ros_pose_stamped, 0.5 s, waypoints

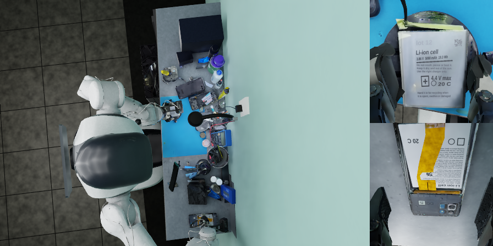R 351 -453 41, 3 4 -100, -6 -100 -4, 89. L 251 200 46, 51 13 -85, 7 -99 -10, 68. Camera 276 14 1510, 3 8 -100, 99 -12 2
right_pose: {position: {x: 0.3509, y: -0.4531, z: 0.0409}, orientation: {x: -0.999, y: 0.031, z: -0.014, w: 0.020}}
right_gripper: {position: 0.0893}
left_pose: {position: {x: 0.2512, y: 0.2001, z: 0.0456}, orientation: {x: -0.962, y: -0.022, z: -0.267, w: 0.060}}
left_gripper: {position: 0.0678}

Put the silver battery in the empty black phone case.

right_pose: {position: {x: 0.3508, y: -0.4531, z: 0.0408}, orientation: {x: -0.999, y: 0.030, z: -0.013, w: 0.020}}
right_gripper: {position: 0.0896}
left_pose: {position: {x: 0.2542, y: 0.2064, z: 0.0658}, orientation: {x: -0.962, y: -0.022, z: -0.267, w: 0.060}}
left_gripper: {position: 0.0502}
